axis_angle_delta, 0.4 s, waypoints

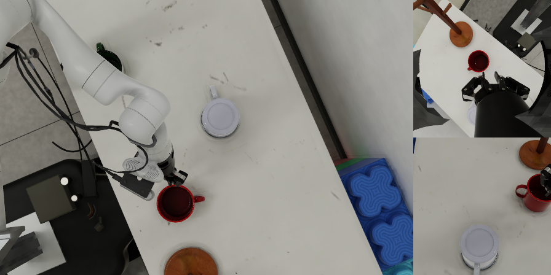R 430 -70 147, -1 -34 -94, -84 52 -18, 40. Camera 545 -37 1493, 0 4 -100, 100 -10 0

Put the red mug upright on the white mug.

position: -1.8 -3.3 -2.2; rotation: 0.76 -0.27 -0.59 8.2; gripper: 4.0
